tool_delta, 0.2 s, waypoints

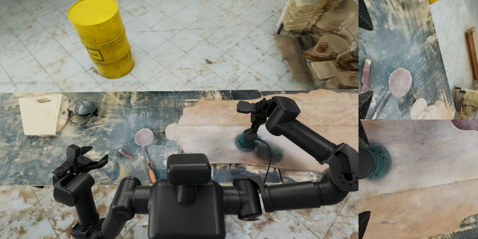R 331 929 497, -17 96 21, 16 -18 97, 95. L -429 957 365, 32 60 73, 91 2 -42, 95. Camera 1153, -2 87 49, 100 3 0

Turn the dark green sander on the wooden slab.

R493485493506482480500
